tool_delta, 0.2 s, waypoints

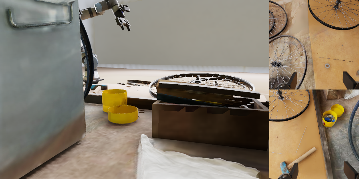R -338 -197 1126, 41 88 -24, -52 1 -86, 87. L -62 -199 1609, 42 87 -26, -53 0 -85, 88. Camera 251, 0 18 98, 100 1 0

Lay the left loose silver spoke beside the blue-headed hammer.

R499495504500500500461
